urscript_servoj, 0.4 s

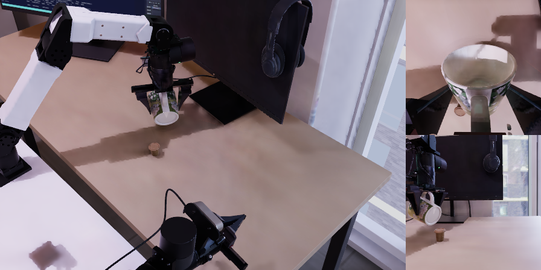R joints -23 128 113 -74 1 -79, 398 -175 73, -2 0 -100, 83 -56 -2, 77. Camera -254 -951 862, 54 52 -66, 69 -72 -1
servoj([-0.4040, 2.2418, 1.9712, -1.2946, 0.0158, -1.3847])
rq_move(28)

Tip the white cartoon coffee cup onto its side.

servoj([-0.2713, 2.2134, 1.8280, -1.2376, 0.2502, -1.3029])
rq_move(150)
